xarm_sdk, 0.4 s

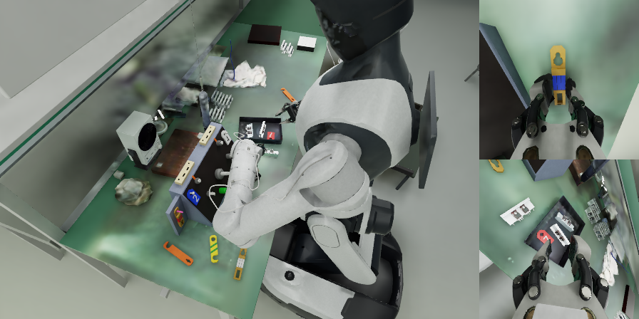R 260 -289 128, 71 41 -57, 70 -46 55, 35. L 275 3 13, -2 -24 -97, -100 6 0, 24. Camera 48 628 995, 26 -56 -79, -91 -41 0
right.set_servo_cartesian([260.0, -289.2, 127.9, 135.9, -37.5, 87.4])
right.set_gripper_position(247)
left.set_servo_cartesian([275.2, 2.6, 13.1, 179.9, -13.7, -93.6])
left.set_gripper_position(167)

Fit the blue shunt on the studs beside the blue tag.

right.set_servo_cartesian([259.9, -289.2, 127.9, 135.9, -37.5, 87.4])
right.set_gripper_position(251)
left.set_servo_cartesian([277.4, 1.3, 41.7, 182.6, -16.0, -92.0])
left.set_gripper_position(0)
